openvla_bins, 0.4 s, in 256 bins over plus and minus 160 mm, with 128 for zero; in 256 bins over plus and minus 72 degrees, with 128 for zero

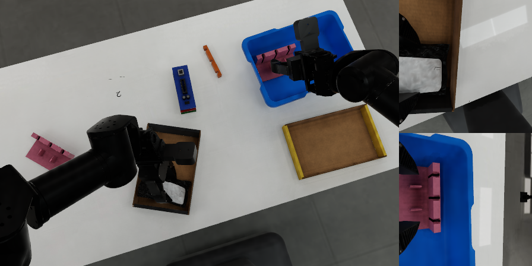R 249 -212 1017, -18 -33 93, 95 -31 8, 63. L -83 156 977, 27 61 75, -13 79 -59, 64. Camera 1024, 0 -24 -97

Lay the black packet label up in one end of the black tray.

128 128 128 128 128 128 169 128 130 132 128 128 128 140
